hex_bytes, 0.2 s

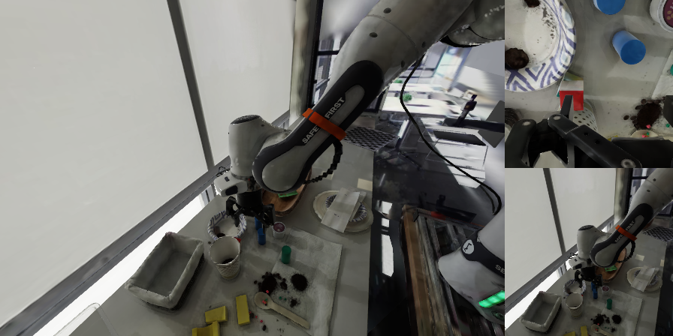R -31 469 355, -2 99 -11, 95 -2 -33, 88. Camera 579, -3 56 83, 100 6 0

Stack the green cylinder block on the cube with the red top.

8028FB8337F782E805015
